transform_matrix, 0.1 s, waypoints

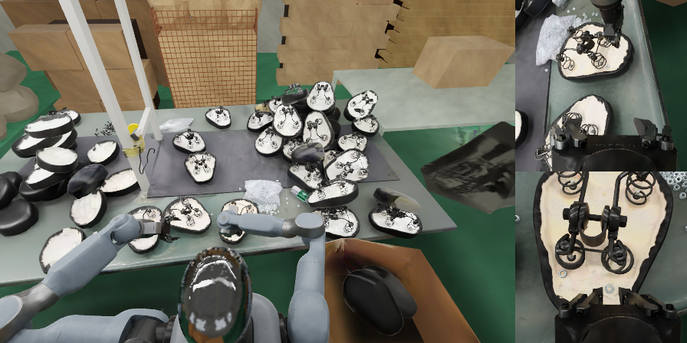R 531 12 68, 31 -6 -95, -20 -98 0, 22. L 473 265 237, 46 -41 -79, -86 -1 -50, 76. Camera -128 -61 1224, 70 -4 -71, -3 -100 2
right matrix: 0.931 -0.201 0.306 0.531 -0.191 -0.980 -0.062 0.012 0.312 -0.001 -0.950 0.068; gripper: 0.022
left matrix: -0.195 -0.865 0.463 0.473 -0.912 -0.014 -0.410 0.265 0.361 -0.502 -0.786 0.237; gripper: 0.076

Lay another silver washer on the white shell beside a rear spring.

right matrix: 0.932 -0.194 0.308 0.513 -0.185 -0.981 -0.057 0.004 0.313 -0.004 -0.950 0.096
left matrix: -0.384 -0.831 0.403 0.495 -0.889 0.215 -0.404 0.232 0.249 -0.513 -0.821 0.231; gripper: 0.075
